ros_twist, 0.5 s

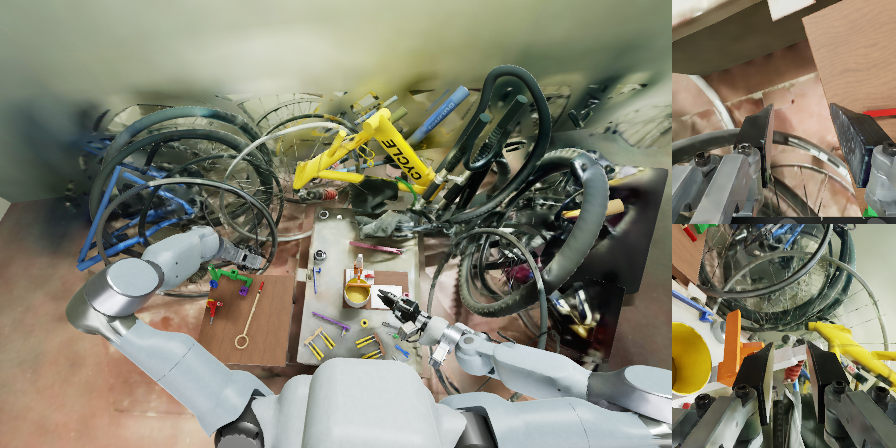R 326 -81 245, 57 80 -17, 37 -7 93, 22. L 459 332 102, 14 -40 -91, -92 28 -26, 36. Camera 79 34 1187, 46 3 -89, 5 -100 -1

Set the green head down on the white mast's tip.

right_twist: {linear: {x: 0.000, y: 0.000, z: 0.000}, angular: {x: 0.00, y: 0.00, z: 0.00}}
right_gripper: {position: 0.024}
left_twist: {linear: {x: 0.002, y: 0.137, z: -0.028}, angular: {x: 0.25, y: 0.42, z: 0.12}}
left_gripper: {position: 0.037}
